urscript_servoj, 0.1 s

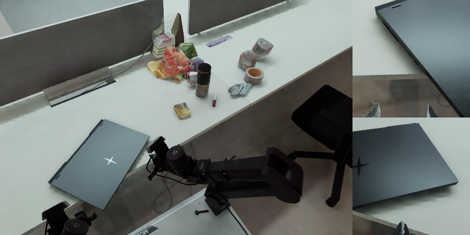R joints 33 50 8 17 12 7, 258 -171 85, 84 32 -43, 34 -94 -4, 0. L joints -63 57 14 -6 -45 -46, 209 162 57, 82 -10 -56, -3 -99 12, 45. Camera -183 -14 852, 56 -34 -76, -52 -86 0
servoj([0.5724, 0.8678, 0.1375, 0.3041, 0.2136, 0.1163]) # right
rq_move(255) # right
servoj([-1.0991, 1.0020, 0.2509, -0.1120, -0.7814, -0.7955]) # left
rq_move(127) # left

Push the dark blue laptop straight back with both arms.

servoj([0.6539, 0.9888, 0.1711, 0.3726, 0.2694, 0.1311]) # right
servoj([-1.2827, 1.1647, 0.3073, -0.1127, -0.9531, -0.9174]) # left
